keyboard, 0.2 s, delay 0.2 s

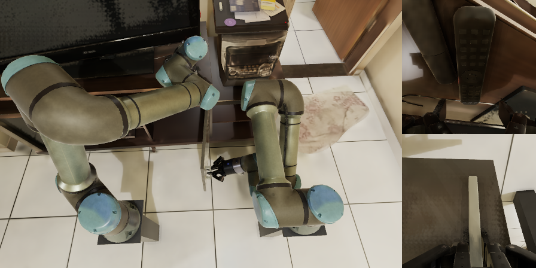R 23 1182 392, -75 66 5, -7 -1 -100, 17. L -128 768 774, -33 74 58, -87 0 -50, 73. Camera 1408, -2 89 46, 100 2 0

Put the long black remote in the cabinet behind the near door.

R> x17 L> a6 f14 w12
